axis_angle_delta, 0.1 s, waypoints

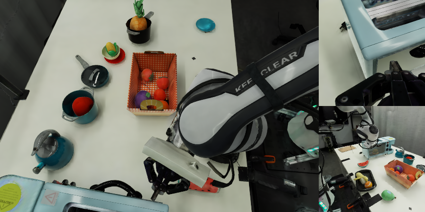R 555 273 174, 33 66 -67, 89 -45 0, 0. Camera 551 312 748, 2 -46 -89, -100 -8 2

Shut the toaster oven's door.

position: -0.3 0.0 0.3; rotation: 0.70 -0.48 0.53 0.3
